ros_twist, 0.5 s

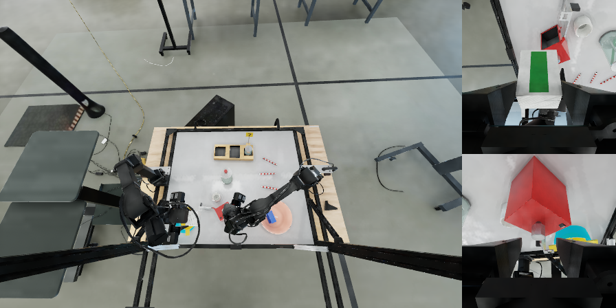R -204 41 137, 19 60 -78, -96 28 -1, 44. L -245 204 288, -2 -50 -87, 100 -4 0, 56. Camera -295 0 1026, 42 2 -91, 0 -100 -3

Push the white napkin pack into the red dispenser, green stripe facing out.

right_twist: {linear: {x: 0.000, y: 0.000, z: -0.009}, angular: {x: -0.01, y: 0.00, z: 0.02}}
right_gripper: {position: 0.044}
left_twist: {linear: {x: 0.000, y: 0.000, z: 0.000}, angular: {x: 0.00, y: 0.00, z: 0.00}}
left_gripper: {position: 0.015}
